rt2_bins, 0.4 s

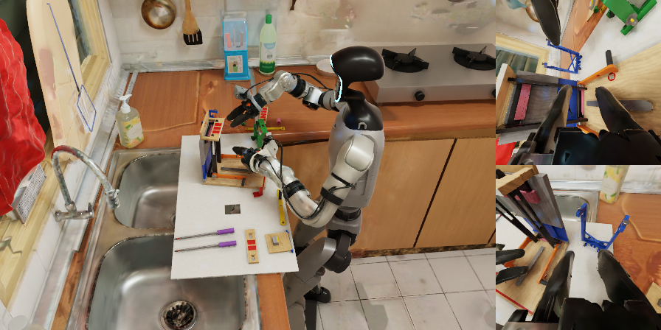R 388 -144 113, 74 35 -57, 37 -92 -9, 34. L 338 -18 74, 65 -67 -35, -49 -2 -87, 35. Camera 143 1033 919, 12 -76 -64, -99 -16 0

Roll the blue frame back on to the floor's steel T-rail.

0 138 118 128 125 113 108 156 128 128 128 128 128 128 132
